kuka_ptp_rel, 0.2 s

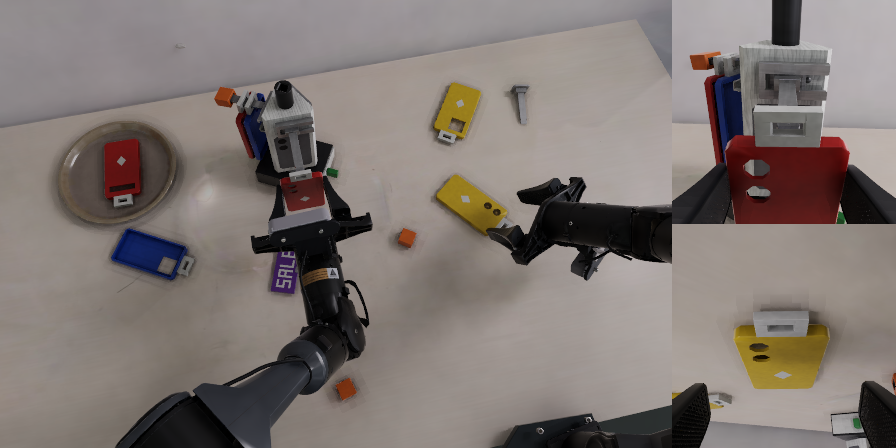R joints -31 104 -42 76 34 55, 355 -323 54, 52 38 -76, -59 81 1, 79. L joints -57 131 -70 -64 -64 29, 428 -8 139, 99 -1 -11, -1 -100 1, 59. Camera 116 11 764, 37 -8 -92, -21 -98 0

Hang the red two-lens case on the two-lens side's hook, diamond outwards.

R: GRIP(80.3)
L: PTP_REL {A1 -0.04, A2 -0.01, A3 -0.13, A4 -0.09, A5 0.06, A6 0.14}
L: GRIP(18.0)
